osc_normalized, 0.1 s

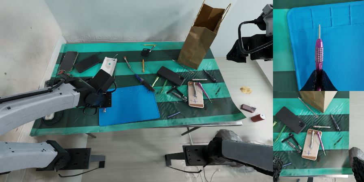R 283 -353 309, 48 0 -88, 2 -100 2, 94. L 242 156 39, 28 -3 -96, 0 -100 3, 7. Camera -5 14 609, 48 -3 -88, -3 -100 1

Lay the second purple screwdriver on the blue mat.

[0.000, 0.000, 0.000, 0.000, 0.000, 0.000, -1.00, -0.006, 0.005, -0.029, 0.014, 0.022, 0.002, 1.00]
